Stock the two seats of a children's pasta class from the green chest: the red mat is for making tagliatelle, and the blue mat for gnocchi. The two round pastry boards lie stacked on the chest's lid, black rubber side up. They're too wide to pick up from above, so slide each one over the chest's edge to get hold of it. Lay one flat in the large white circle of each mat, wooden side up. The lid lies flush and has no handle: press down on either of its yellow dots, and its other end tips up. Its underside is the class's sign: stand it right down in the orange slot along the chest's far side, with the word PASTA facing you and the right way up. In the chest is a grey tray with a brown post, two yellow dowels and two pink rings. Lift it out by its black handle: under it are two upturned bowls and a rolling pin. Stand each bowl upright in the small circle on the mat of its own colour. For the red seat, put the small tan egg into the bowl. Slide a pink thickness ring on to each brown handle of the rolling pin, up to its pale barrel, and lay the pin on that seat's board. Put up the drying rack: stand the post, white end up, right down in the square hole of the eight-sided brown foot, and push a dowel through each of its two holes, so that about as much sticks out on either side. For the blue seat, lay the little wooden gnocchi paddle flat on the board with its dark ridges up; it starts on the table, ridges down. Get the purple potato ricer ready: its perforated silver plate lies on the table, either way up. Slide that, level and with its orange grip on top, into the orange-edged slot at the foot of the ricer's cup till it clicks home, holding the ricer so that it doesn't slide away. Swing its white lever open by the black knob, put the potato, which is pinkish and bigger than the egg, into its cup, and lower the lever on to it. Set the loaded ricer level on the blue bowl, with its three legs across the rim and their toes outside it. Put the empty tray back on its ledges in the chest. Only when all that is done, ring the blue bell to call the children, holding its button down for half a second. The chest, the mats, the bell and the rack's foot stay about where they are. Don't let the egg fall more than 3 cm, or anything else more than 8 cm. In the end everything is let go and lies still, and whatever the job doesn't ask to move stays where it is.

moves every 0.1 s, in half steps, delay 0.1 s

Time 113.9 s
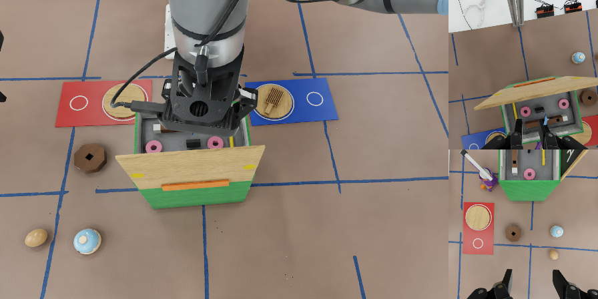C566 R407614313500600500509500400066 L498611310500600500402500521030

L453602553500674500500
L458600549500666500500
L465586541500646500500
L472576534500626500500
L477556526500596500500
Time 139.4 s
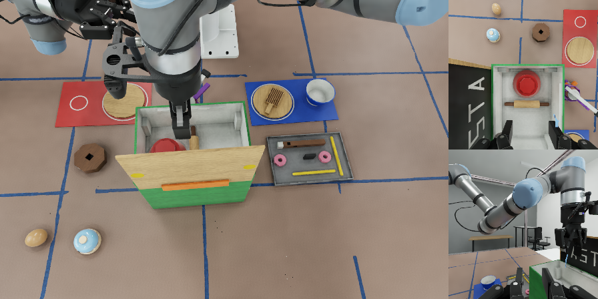C566 R460616373593500463463500407034 L486627320500600500491500600062

L440574493
L424596493
L416614490
L432624492
L448628496
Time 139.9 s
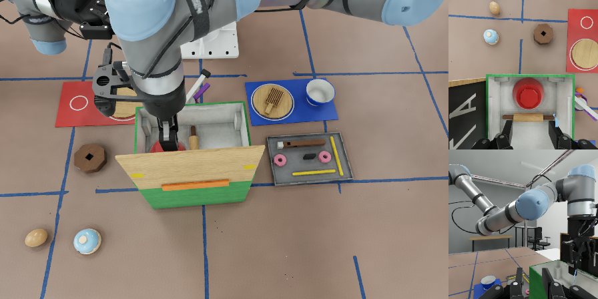C566 R460616373593500463463500407034 L478639319500600500491500600062

L467610500
L480592502
L487572501
L493558503
L498542503
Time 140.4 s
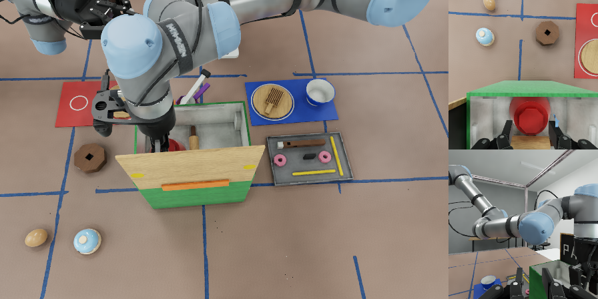C566 R460616373593500463463500407034 L473654318500600500491500600062

L498528503
L498516503501500498460
L498508503501500498460
L498506503500500500460
L496502502
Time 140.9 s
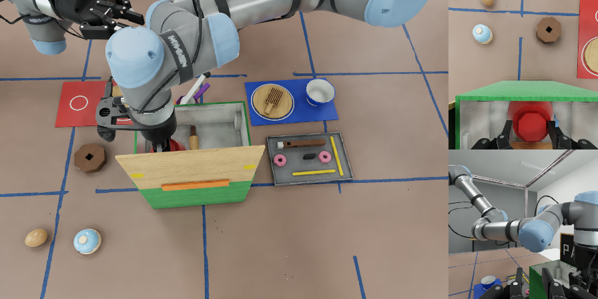C566 R460616373593500463463500407034 L473658318500600500491500600057

L496500502500500500460
L498502503500500500460
L499502502500500500460
L499502502500500500460
hold
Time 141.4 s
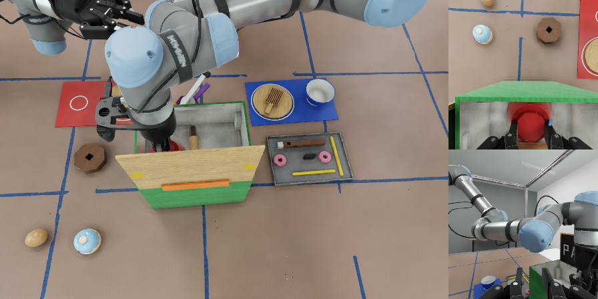C566 R460616373593500463463500407034 L473658318500600500491500600044

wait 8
R513500494 L499488502
R525500490 L499474502
R556500478 L499432502
R582502467 L499390502
R583502465 L499352497
R580502467 L500330496
R555502476 L501346498491500514490
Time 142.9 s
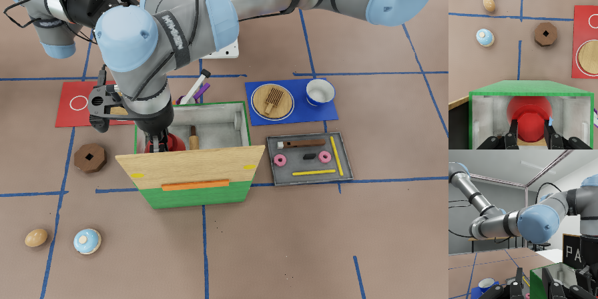C566 R468616370593500463463500407034 L473648319501600500491500600044

R536502485 L502366501487498525490
R520502491 L508394510476496546490
R510502495 L519416519469494565490
R505502496 L532430536466494585490
L541436554463494600490
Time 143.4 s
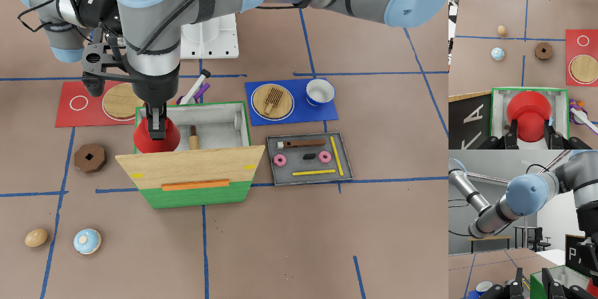C566 R474616367593500463463500407034 L473630320484598492489507599044

L555442574469496610490
L566446591473498615490
L575452606482504619490
L580456617488510620490
L584462621495518624490
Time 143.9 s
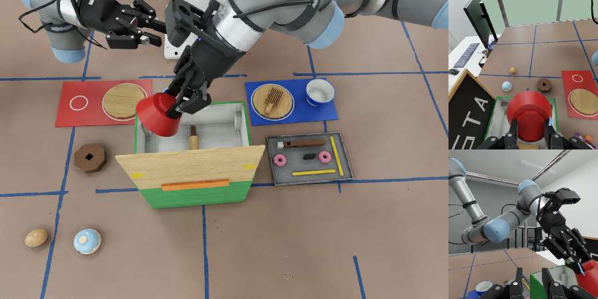C566 R474616367593500463463500407034 L479623329437574476481515597044

L589464625500524628490
L588468619505530624490
L589470615507536620490
L579476599508536604490
L572480585507534590490
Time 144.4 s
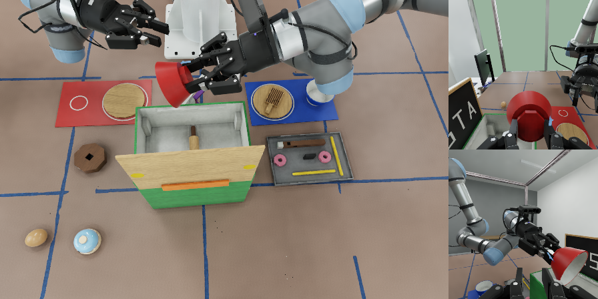C566 R474616367593500463463500407034 L487618342407533482483507598044

L558486565506526565490
L542490545505520545490
L526494526503512525490
L513496513501506513490
L506496506501502506490
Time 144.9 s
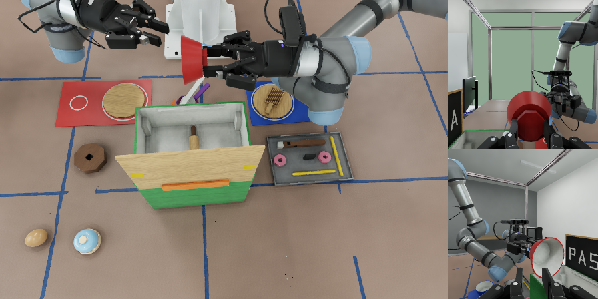C566 R474616367593500463463500407034 L494617351400502494494500600044

L503498502
hold
hold
hold
hold
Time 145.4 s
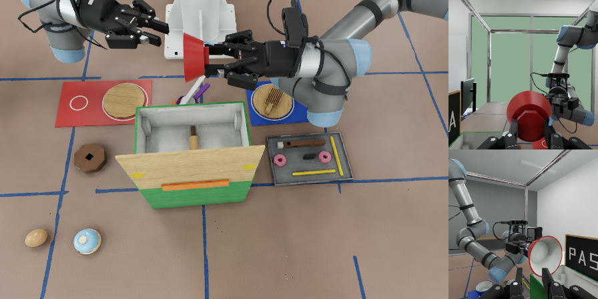C566 R474616367593500463463500407034 L495616351400500495495499600044

R508498498
R518496495
R545492485
R566488478
R576492472
R578494469
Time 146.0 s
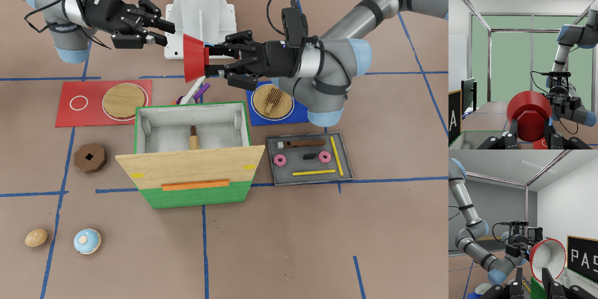C566 R479615366593500463463500407034 L495616351400500495495499600044

R569498473
R558500475
R539500482
R525502487
R513502491501500503466
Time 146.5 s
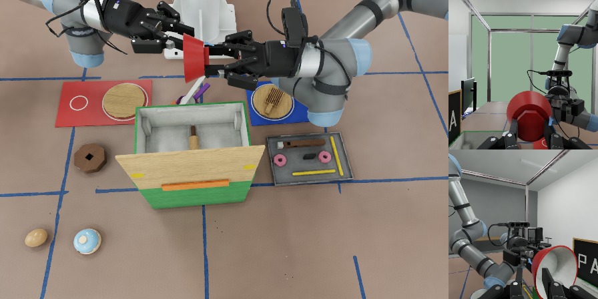C566 R488614363593500463463500407034 L495616351400500495495499600044

R503502495501500503466
R500502496501500503466
hold
R499498497500500500474
R498500499500500500490
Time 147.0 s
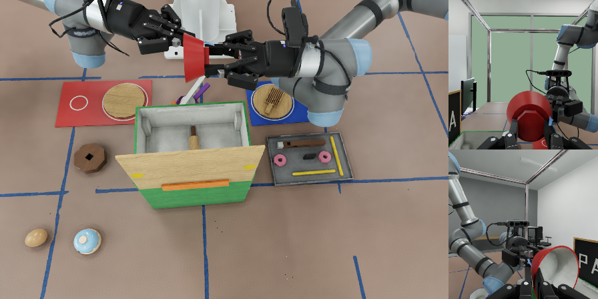C566 R490614362593501463463500407007 L495616352400500495495500600044

R500500500500498500495
R499500502500498500495
R499500502500498500495
hold
hold
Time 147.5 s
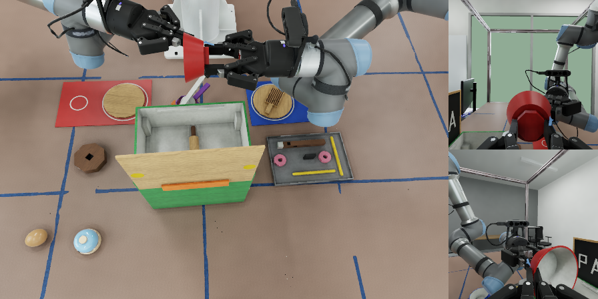C566 R489614361593501463463500407005 L495616351400500495495500600044

hold
hold
L500500500500500500522
L500500500500500500522
L500500500500500500522
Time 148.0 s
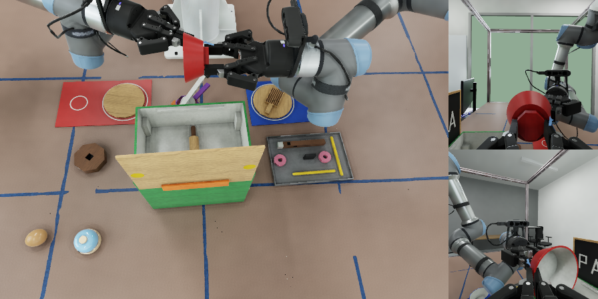C566 R489614361593501463463500407005 L495616351400500495495499600044

L500500500500500500522
L514500500500500500521
L528500504498502499506
R490502505 L559502504499502494466
R478502510 L586504506499502487466
